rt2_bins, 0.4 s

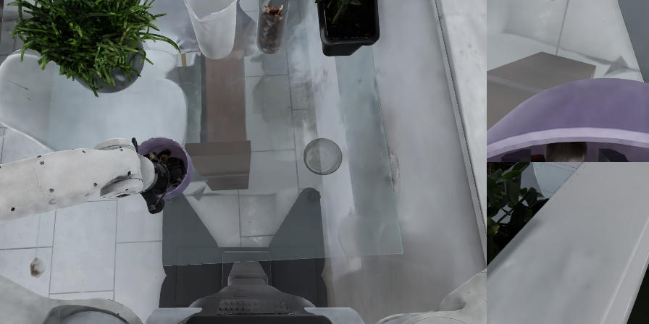R 563 -500 409, 72 41 -56, 50 -87 1, 80. L 287 207 44, 4 -15 -99, -26 95 -16, 30. Camera 157 12 855, 22 0 -97, 0 -100 0

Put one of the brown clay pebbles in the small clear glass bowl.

0 128 128 128 128 128 128 0 128 126 120 128 128 128 160
